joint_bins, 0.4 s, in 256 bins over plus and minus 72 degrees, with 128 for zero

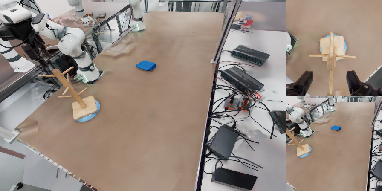R joints 16 -54 -45 -123 -35 79 -61, 316 208 424, 0 0 -100, 73 68 0, 62. Camera 588 880 734, -55 -35 -76, -41 91 -11

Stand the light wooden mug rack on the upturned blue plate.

done
